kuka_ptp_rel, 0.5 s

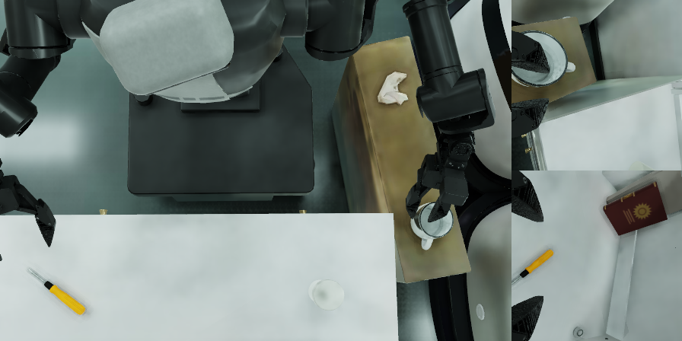R joints 19 -8 -28 -153 17 71 60, 373 -340 222, 77 22 -60, 27 -96 0, 92. L joints 41 29 35 -117 18 43 -33, 290 481 30, 61 -13 -79, -21 -98 0, 33. Camera 393 103 1426, -15 0 -99, 1 100 0

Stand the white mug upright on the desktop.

L: PTP_REL {A1 -0.96, A2 0.02, A3 -1.47, A4 2.13, A5 -0.61, A6 -1.59, A7 0.32}
L: GRIP(27.6)
